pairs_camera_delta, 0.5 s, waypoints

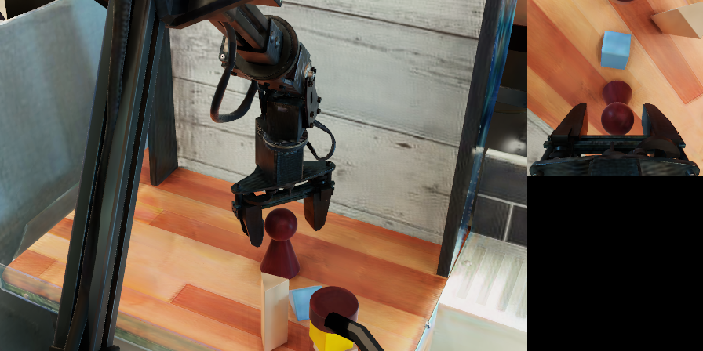R 19 44 734, 0 81 58, -92 23 -32, 55. Camera 513, 0 -82 -57

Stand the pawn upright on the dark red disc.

rotation rx=+0.1 ry=+0.0 rz=+0.0 grip=-55
